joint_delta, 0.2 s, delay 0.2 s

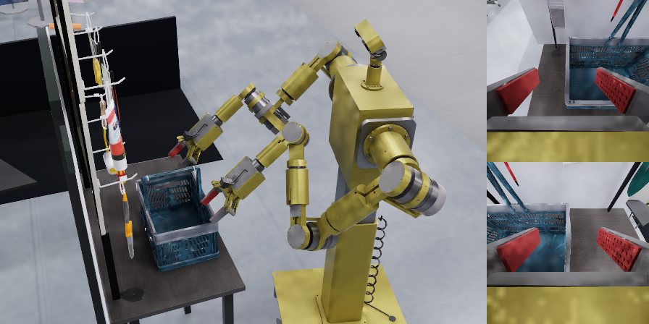R joints -42 104 -153 92 -2 -95 -127, 636 -46 192, 74 19 -65, 25 -97 0, 81. L joints -125 -105 156 -116 32 130 -57, 534 229 195, 74 19 -64, 25 -97 1, 81. Torso joints 188. Base. Camera 561 1557 1283, -8 -82 -56, -99 10 0

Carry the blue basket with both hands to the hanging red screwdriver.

done
